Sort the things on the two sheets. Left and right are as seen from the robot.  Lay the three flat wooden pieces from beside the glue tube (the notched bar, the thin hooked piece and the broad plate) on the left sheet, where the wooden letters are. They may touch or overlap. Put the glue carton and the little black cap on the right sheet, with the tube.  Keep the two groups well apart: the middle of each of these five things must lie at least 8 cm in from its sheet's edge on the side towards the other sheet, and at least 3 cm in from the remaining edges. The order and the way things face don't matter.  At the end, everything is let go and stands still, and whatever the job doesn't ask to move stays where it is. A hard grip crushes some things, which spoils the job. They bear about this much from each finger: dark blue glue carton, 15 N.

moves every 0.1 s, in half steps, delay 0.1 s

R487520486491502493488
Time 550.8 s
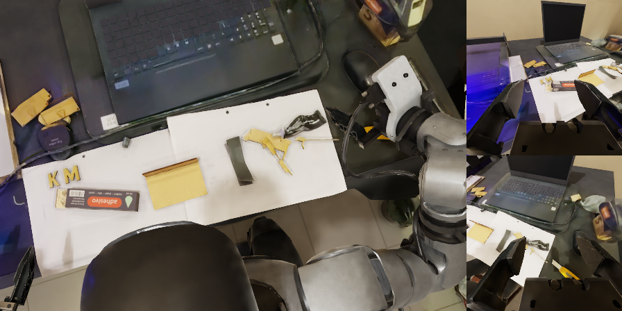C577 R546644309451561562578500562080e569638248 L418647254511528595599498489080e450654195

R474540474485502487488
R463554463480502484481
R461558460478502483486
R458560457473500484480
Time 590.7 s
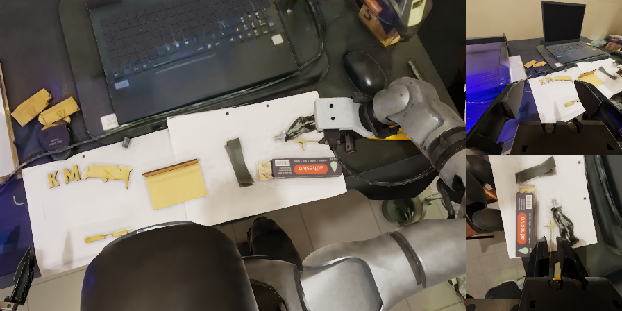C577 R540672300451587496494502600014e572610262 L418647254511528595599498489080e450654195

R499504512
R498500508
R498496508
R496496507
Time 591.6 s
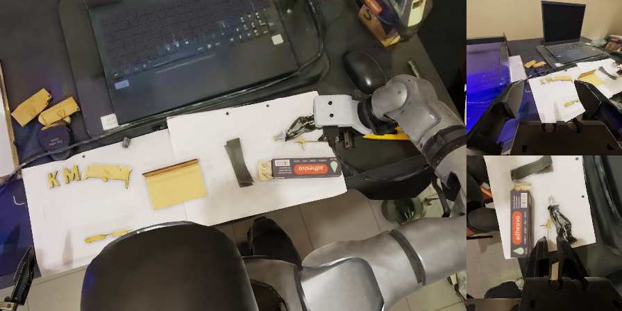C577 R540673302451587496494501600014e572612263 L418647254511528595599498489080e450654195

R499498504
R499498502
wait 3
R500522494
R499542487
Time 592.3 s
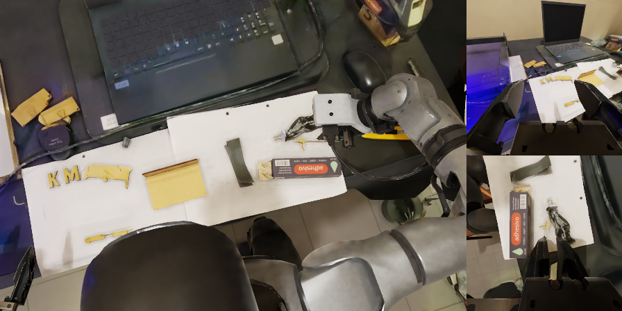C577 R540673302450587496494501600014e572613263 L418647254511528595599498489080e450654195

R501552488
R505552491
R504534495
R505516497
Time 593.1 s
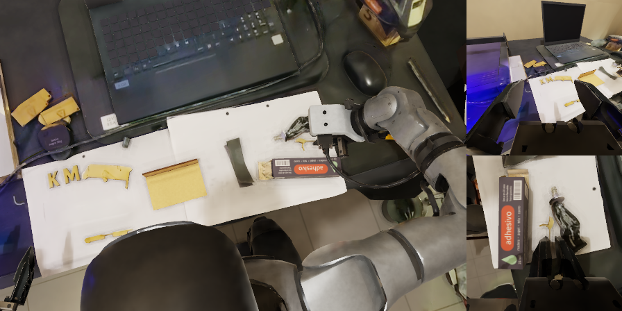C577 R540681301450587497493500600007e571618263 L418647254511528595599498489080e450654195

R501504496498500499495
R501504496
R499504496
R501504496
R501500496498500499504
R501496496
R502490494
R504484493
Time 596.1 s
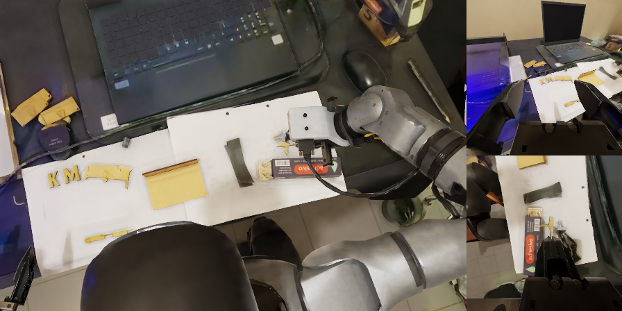C577 R528668295450587496491499600001e572607262 L418647254511528595599498489080e450654195

R425494473498496499500
R425494473
R427498471499498498500
R432504468497498495500
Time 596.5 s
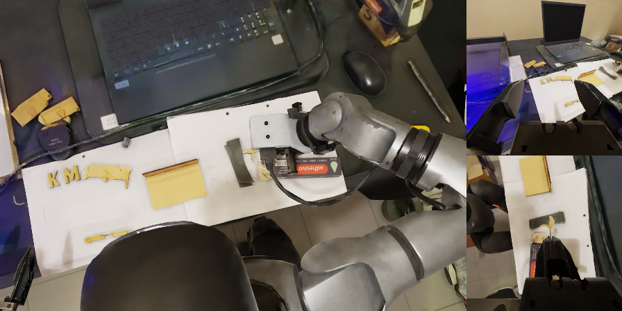C577 R511665291449586496488498599001e568614268 L418647254511528595599498489080e450654195

R432506468495496495500
R433508471496496493500
R433510471498498493500
R435512471498498493500e424554547
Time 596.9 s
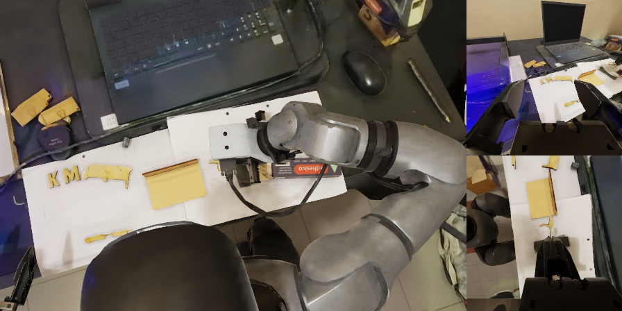C577 R499665288449586494486499599001e561621277 L418647254511528595599498489080e450654195

R435510471500498494500
R433506479502498494500
R434504484
R432504483501498496500e413518521
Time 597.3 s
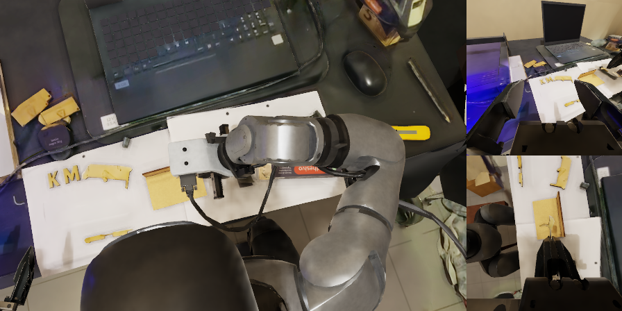C577 R485666282450586491483500599001e545630284 L418647254511528595599498489080e450654195

R430506482e417508514
R429508480501496496500
R427512473499494496500
R429510480503496497500
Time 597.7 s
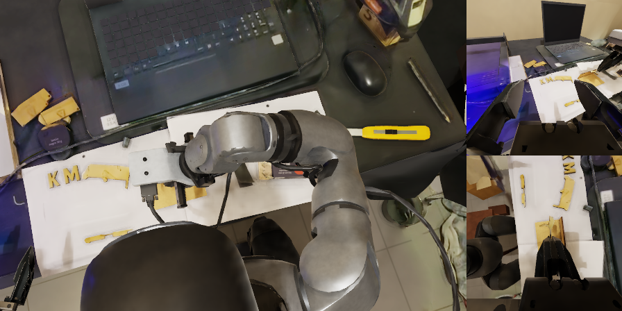C577 R472666279451586490481501598001e530633286 L418647254511528595599498489080e450654195

R426510481503496497500
R424510483505496497500e430478497
R425520485504496499500e438474497
R433528479
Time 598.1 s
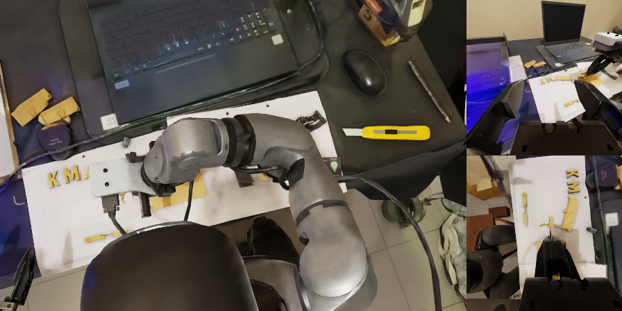C577 R459667276452587490480500598001e517632285 L418647254511528595599498489080e450654195

R455526483
R469528491504496501500
R479530494506496502500
R481532495506496502500
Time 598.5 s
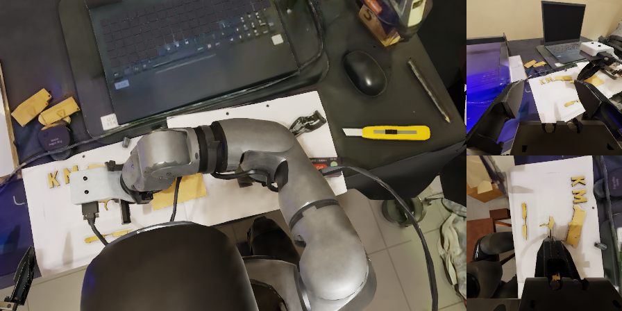C577 R452673274453587489480501598001e512631284 L418647254511528595599498489080e450654195

R484528491504496501500e489500495
R486520492504494501500e488496497
R490516491504494501500
R493514490
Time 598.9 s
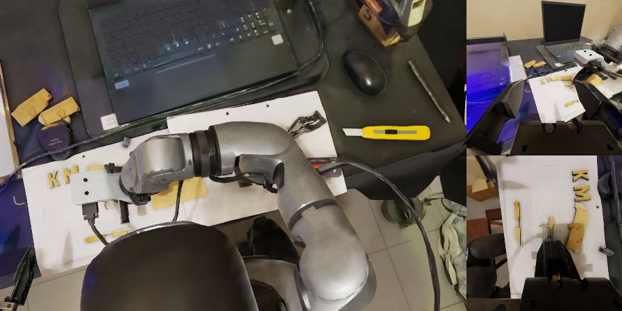C577 R451677274453588490480500598001e511631283 L418647254511528595599498489080e450654195

R493514490
R494516492
R492516492
R492510492
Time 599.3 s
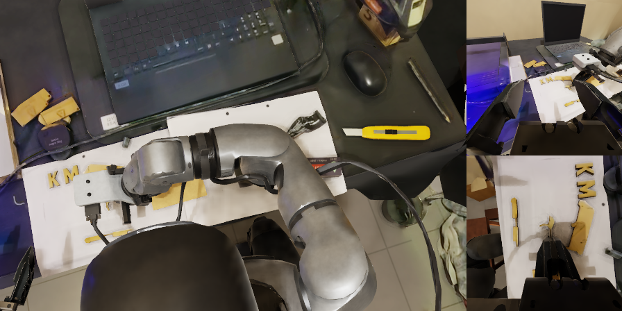C577 R450680274453588490480501598001e511632283 L418647254511528595599498489080e450654195

R492502492
R494498490502496501514
R494498490502494501513
R494498490502494501508
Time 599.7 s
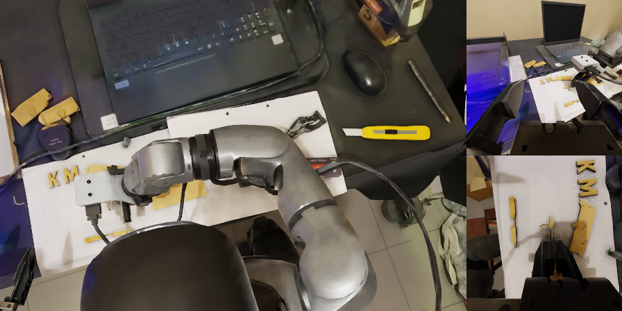C577 R450681274453588490480500598008e511632283 L418647254511528595599498489080e450654195

R494498490
R493498494
R497498497
hold
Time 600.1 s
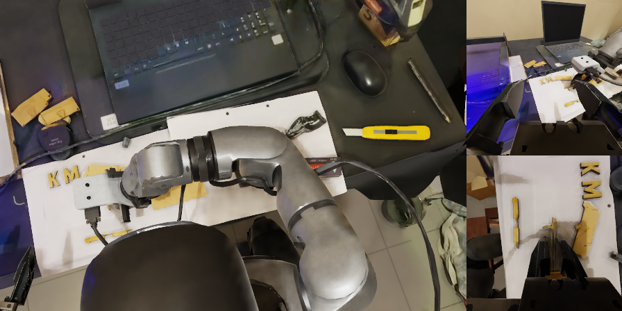C577 R450681273453588489478500598012e511632282 L418647254511528595599498489080e450654195

hold
hold
hold
R500492500
R500486500
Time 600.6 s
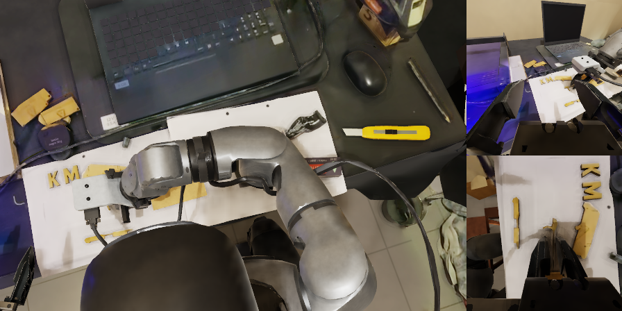C577 R450681273453588489477500597012e511632283 L418647254511528595599498489080e450654195

R500474500
R498464499
R500450506
R504440516
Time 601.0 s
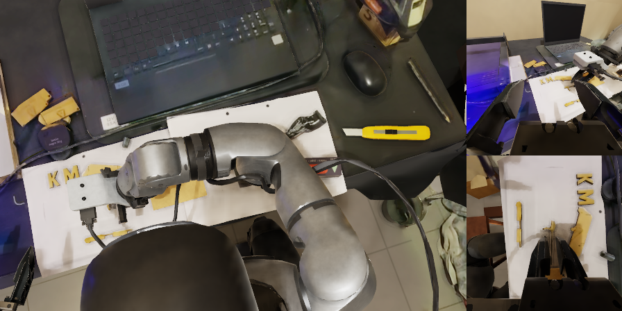C577 R449676273453588490476498597012e510630283 L418647254511528595599498489080e450654195

R505446533496516501506
R509460550496532501506
R509478563496540501509
R514490575496542499506
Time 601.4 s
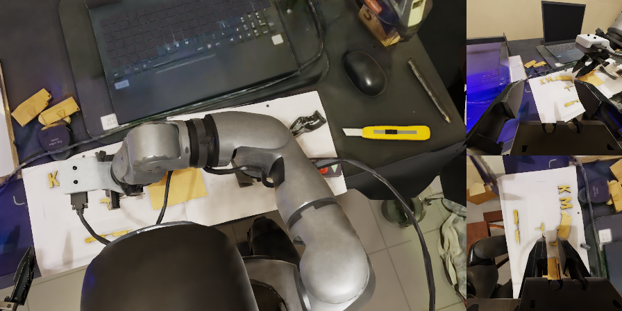C577 R450667280451587497489498599020e510627285 L418647254511528595599498489080e450654195

R511498551496528499500
R508502544496522501505e514484510
R508504544496520501505e513482512
R508506546496520499500
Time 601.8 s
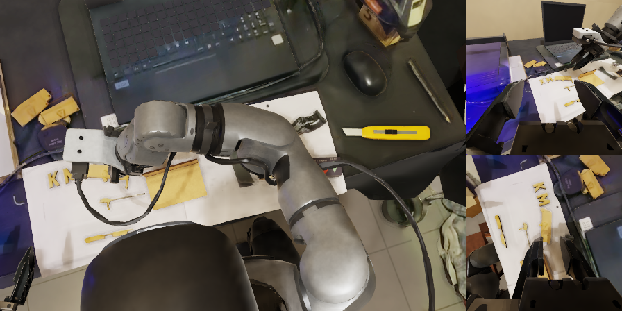C577 R451667289451587503503498600026e512626286 L418647254511528595599498489080e450654195

R505506526496514499500
R506508524498510499500
R506510524500508500500
R506512524500508500500
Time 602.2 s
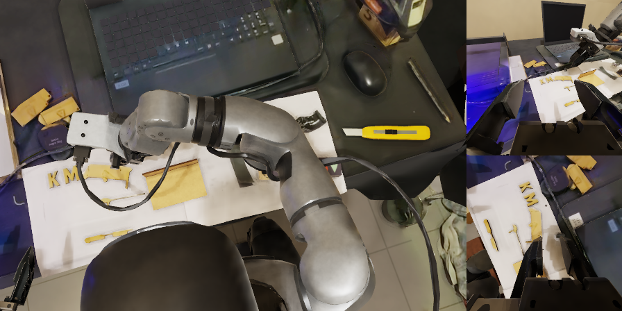C577 R452668293452587506510499599027e512624287 L418647254511528595599498489080e450654195

R506512524500508500500
R506512522498508499500
R509512521498508499500
R509512521498508499500
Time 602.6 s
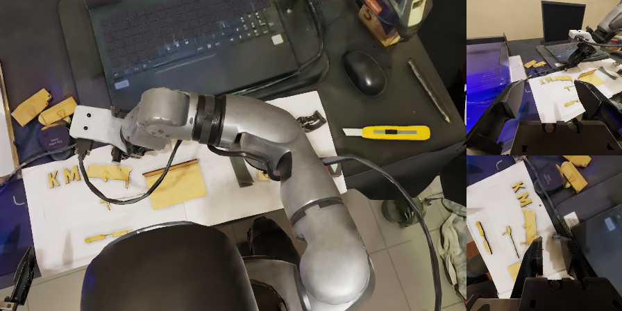C577 R452670296452587507514499599027e513625287 L418647254511528595599498489080e450654195

R505510518500508500500
R505508512
R504504507
R503502505
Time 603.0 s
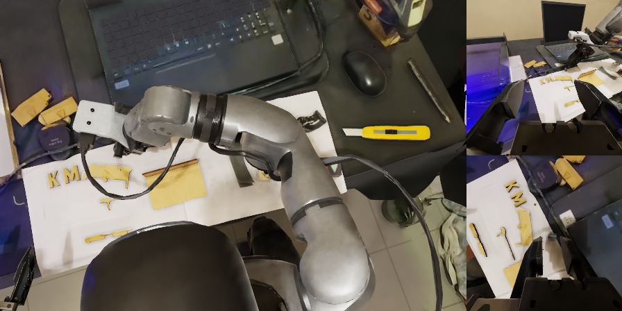C577 R452671298452587509516499599027e513625287 L418647254511528595599498489080e450654195

R503502503
R503502503
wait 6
R499518504500498500506
R498536508500496500506
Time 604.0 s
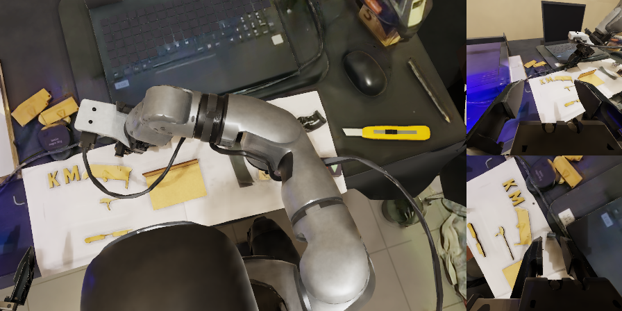C577 R453671299452587509517500599028e513625287 L418647254511528595599498489080e450654195

R500544508
R499540502
R500528500
R498522499
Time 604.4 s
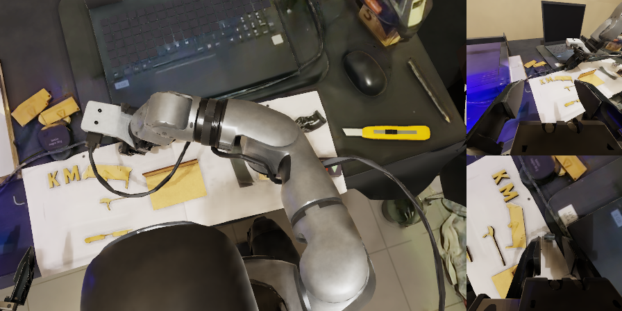C577 R453678300452587508517500599033e513627286 L418647254511528595599498489080e450654195

R499514498
R499508496
R501504490
R499504483
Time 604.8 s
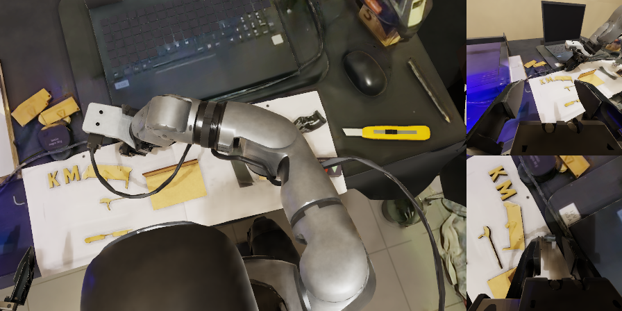C577 R452679300451587508516500599033e513628285 L418647254511528595599498489080e450654195

R498504477499498498494
R495500474498498499494
R492506475
R495512482
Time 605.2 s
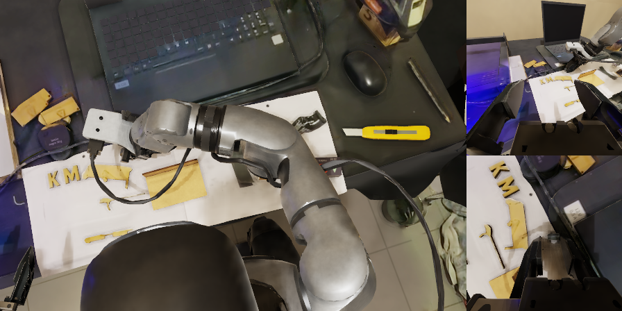C577 R453680298453588509517499599028e513629285 L418647254511528595599498489080e450654195

R495510488
R496504493
R500504494501498498494
R500504494501498498494
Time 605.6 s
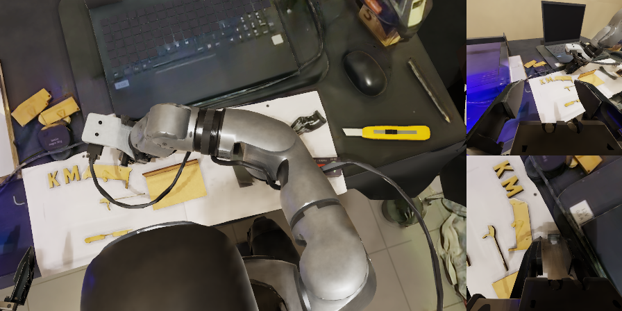C577 R452681296452587508517500599025e513630284 L418647254511528595599498489080e450654195

R500504494500498500488
R500504494498496499489
R500502494498496499493
R503502497501498498494
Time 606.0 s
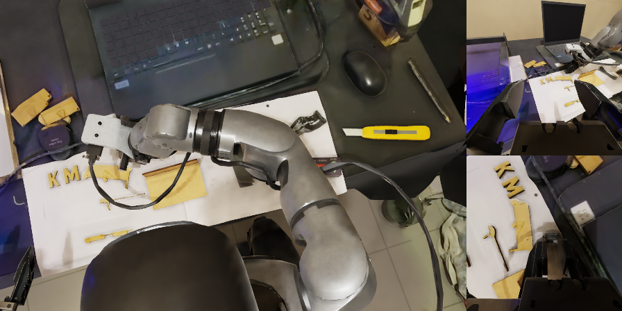C577 R451681296451587508516500599017e513630284 L418647254511528595599498489080e450654195

R502502499501500498494
R502502499501500498504
R502498499
R502494499
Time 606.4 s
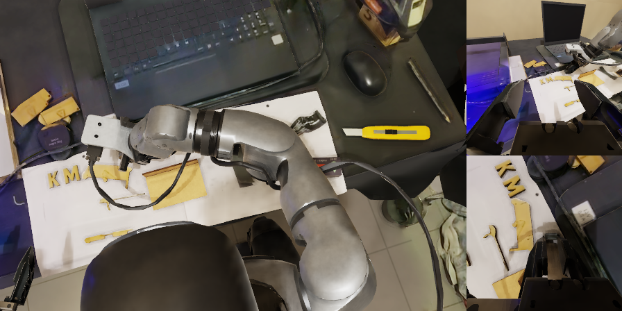C577 R452681296452587508515500599017e513630284 L418647254511528595599498489080e450654195

R502488501
R502482501
R501470502
R499460504
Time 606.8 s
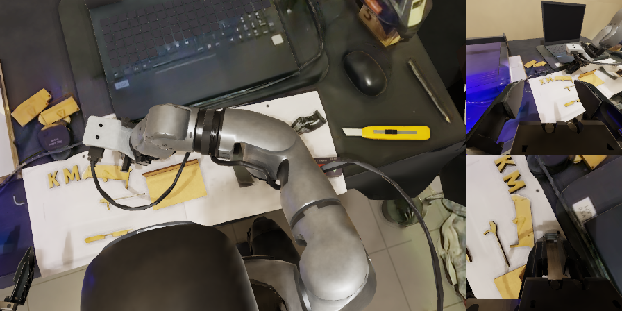C577 R453680295454588508515499599017e513630285 L418647254511528595599498489080e450654195

R499446504
R499438504
R498452501
R496472499
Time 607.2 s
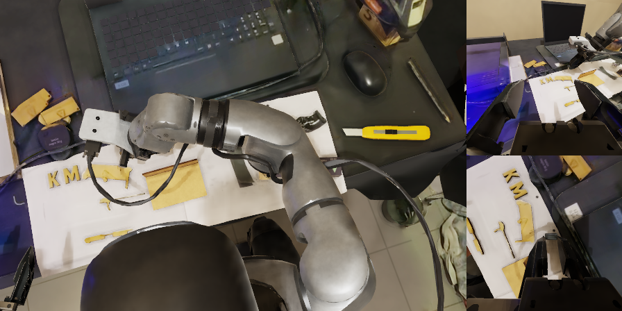C577 R454673296454588508515499599017e514627286 L418647254511528595599498489080e450654195

R494486500
R493488504
R495488505
R495488505
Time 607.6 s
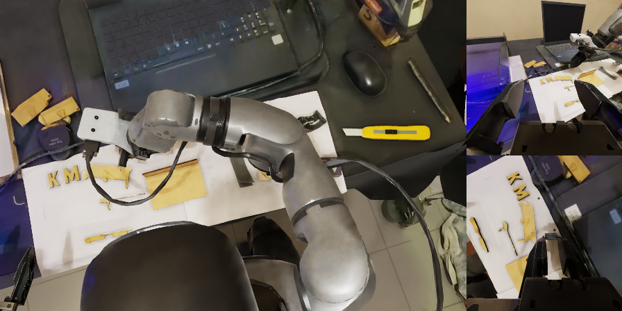C577 R454672296454588508515499599017e514626287 L418647254511528595599498489080e450654195

R495492503
R496494501
R496496501
hold
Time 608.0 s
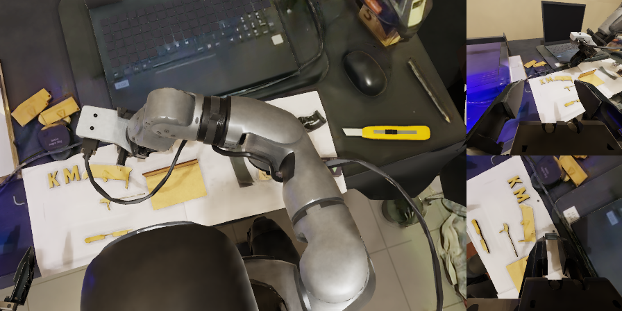C577 R454671296453588508515499599017e514626287 L418647254511528595599498489080e450654195

hold
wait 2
R527494506500484500500
R556486509500470500500
R573486512502458499500
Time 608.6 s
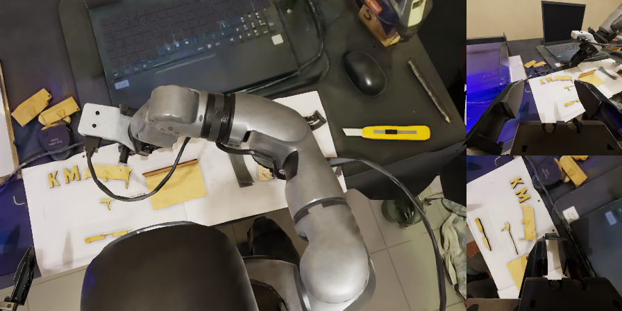C577 R456669297451587505512501599017e517624288 L418647254511528595599498489080e450654195

R571490499501454498500
R572492502501464498500
R574496504501476498500
R575498507500488500500
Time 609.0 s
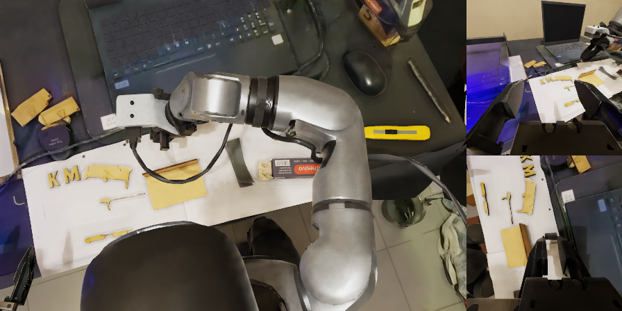C577 R470667300451587495491500600017e531618291 L418647254511528595599498489080e450654195

R577504507
R576506509
R574504508
R576506511
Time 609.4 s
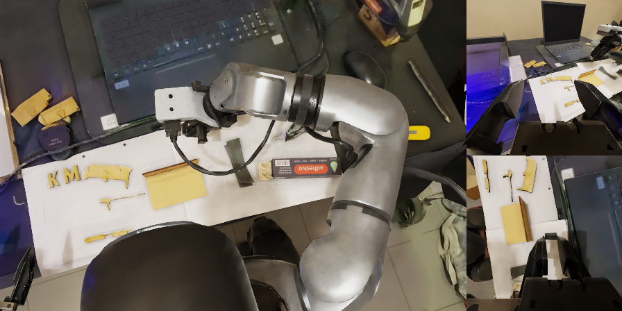C577 R485666303451587494488501599017e545615288 L418647254511528595599498489080e450654195

R578506511e560500471
R578510511501494498500e554502470
R575506515502488501500
R569514519504484501500
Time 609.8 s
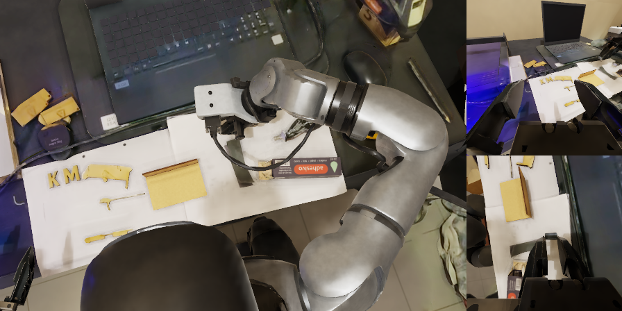C577 R498667304452587491486502599017e554615284 L418647254511528595599498489080e450654195

R564526518504484501500
R549528512502490499500
R533532507501494496500
R524538505
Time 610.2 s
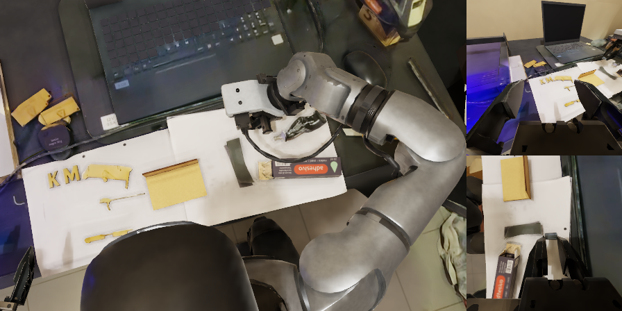C577 R506670306451586489478500597017e558615280 L418647254511528595599498489080e450654195

R520542503
R518536503
R516528502
R514526502
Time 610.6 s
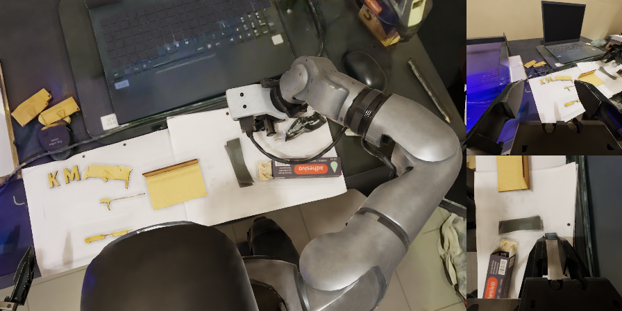C577 R508675307451587488476500597017e558618280 L418647254511528595599498489080e450654195

R513526499
R511526499
R510526501
R510524501
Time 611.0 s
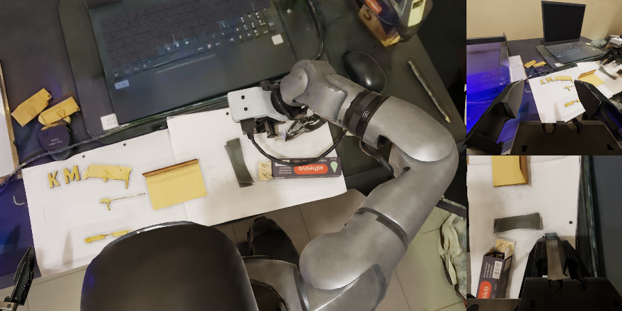C577 R508678307451586488476500597017e558619280 L418647254511528595599498489080e450654195

R513520499
R513514499
R511510499499502498514
R511510499499502498511
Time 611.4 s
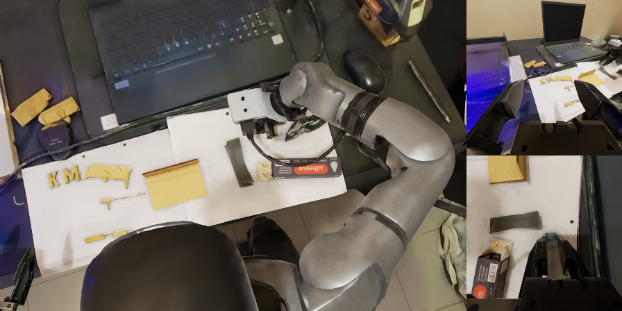C577 R508680307451587488477500597019e557620280 L418647254511528595599498489080e450654195

R511510499499502498506
R511510499
R509508498
R504504499
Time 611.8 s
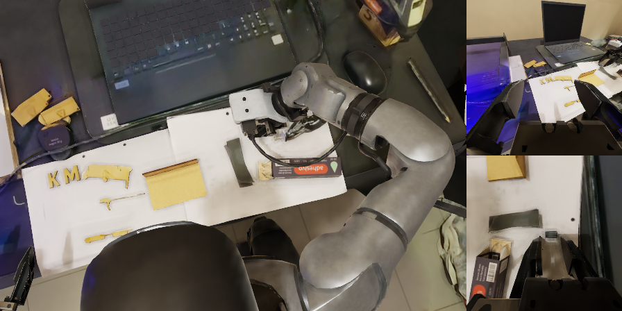C577 R509681307452587488477500597028e558620280 L418647254511528595599498489080e450654195

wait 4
R500494500
R500486500
R500472500
R498460501
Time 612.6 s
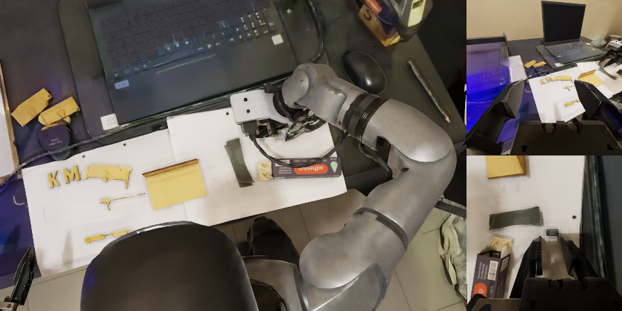C577 R510680307453587489478501597028e558620280 L418647254511528595599498489080e450654195

R500442500
R505430504
R521430508498500506500
R531434509497500510500
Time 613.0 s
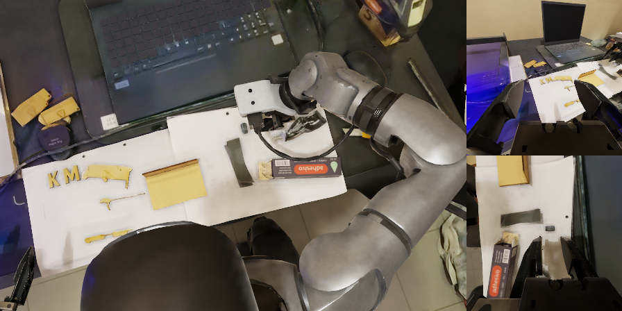C577 R512671308453588489478500598028e560615279 L418647254511528595599498489080e450654195

R530452511499500510500
R522468510500500508500
R515480506500500506500
R514484508
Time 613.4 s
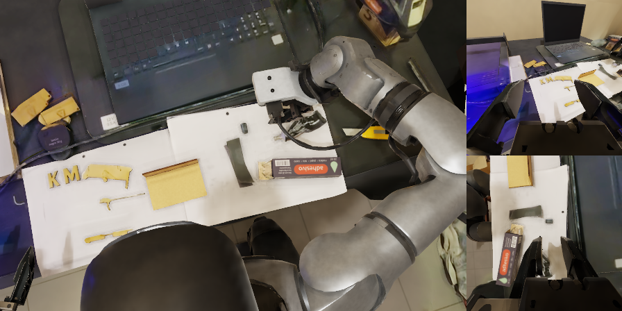C577 R517664309451586488477500597028e563611276 L418647254511528595599498489080e450654195

R512486508500500506500
R510486507
R512486508
R510486507
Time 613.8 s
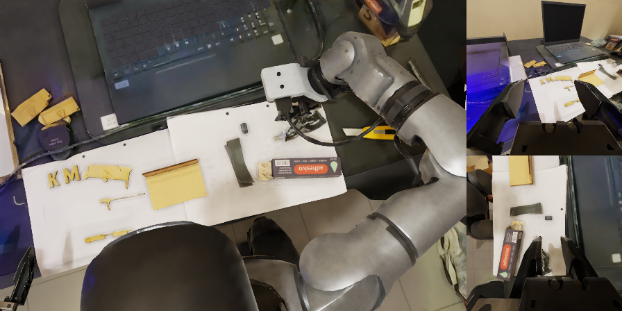C577 R520663310449585488477500597028e564610275 L418647254511528595599498489080e450654195

R507488504
R503490503
R499492502
R498494501
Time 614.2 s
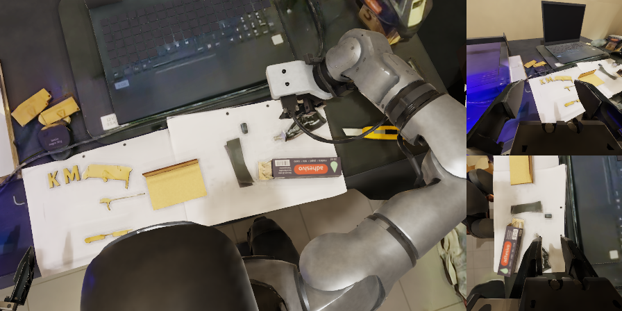C577 R521662310449585488477500597028e564610275 L418647254511528595599498489080e450654195

R498494501
R497494503
R499496502
hold
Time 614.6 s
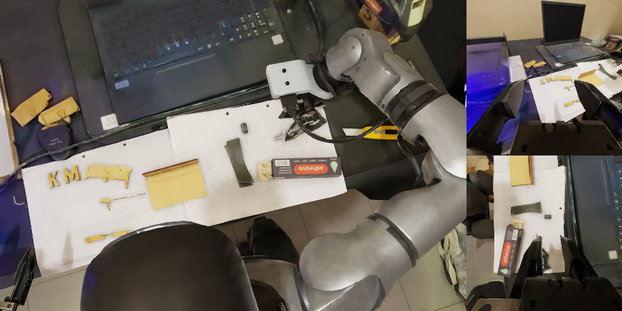C577 R521662310448585488477500597028e564610275 L418647254511528595599498489080e450654195

hold
hold
hold
hold
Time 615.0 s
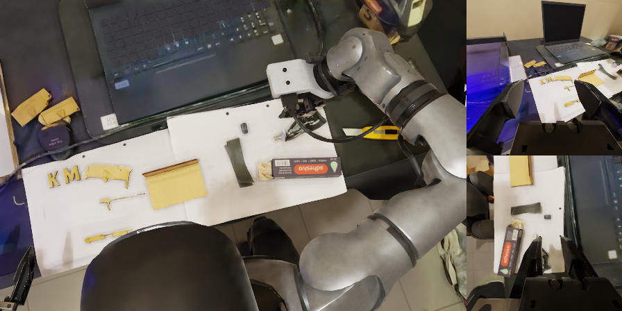C577 R521662310448585488477500597028e564610275 L418647254511528595599498489080e450654195

hold
hold
hold
hold
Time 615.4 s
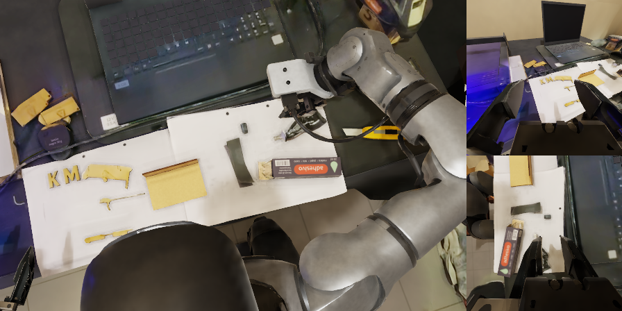C577 R521662310448585488477500597028e564610275 L418647254511528595599498489080e450654195

hold
hold
hold
hold
